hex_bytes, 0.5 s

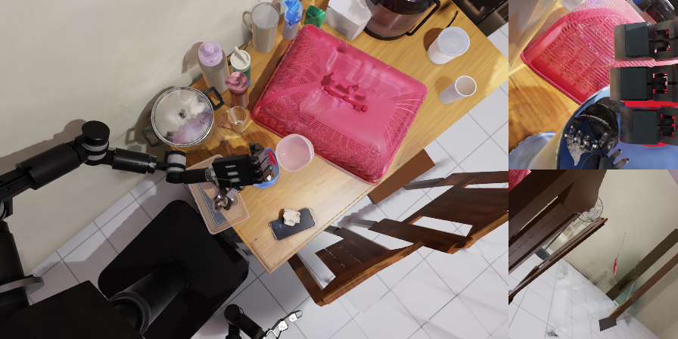R 182 1101 -403, 65 35 67, -71 -1 70, 114, tips -112 -40 144, -162 -174 130, -136 -195 131, -110 -214 123. L 7 1127 151, 24 83 50, 62 -53 58, 18, tips -110 70 128, -95 95 119, -69 110 123, -47 129 116. Camera 1286, 0 99 12, 100 0 0

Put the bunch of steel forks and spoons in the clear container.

8008008008008008000008008008008008008008008008008008008007F07CD82689C81D86AEE37FE81F7E482E7BB7AF84C7917AF8487907B8
